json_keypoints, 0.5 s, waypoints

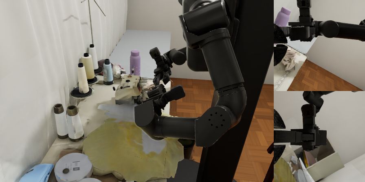R 138 -35 234, 2 100 3, 87 0 -49, 30. L 129 -1 220, -12 -97 -22, -49 25 -84, 6. Camera 107 989 799, 12 -85 -51, -99 -15 0
{"right": {"points": [136.2, -154.7, 230.1, 116.2, -34.9, 246.5, 159.8, -34.7, 221.9]}, "left": {"points": [143.8, 114.7, 246.7, 123.1, 1.9, 208.9, 135.9, -4.7, 231.0]}}

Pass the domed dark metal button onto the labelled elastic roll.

{"right": {"points": [109.9, -243.6, 191.2, 100.9, -127.6, 151.0, 154.2, -139.1, 143.5]}, "left": {"points": [186.1, 244.0, 256.2, 209.5, 136.4, 207.6, 219.0, 132.5, 224.7]}}
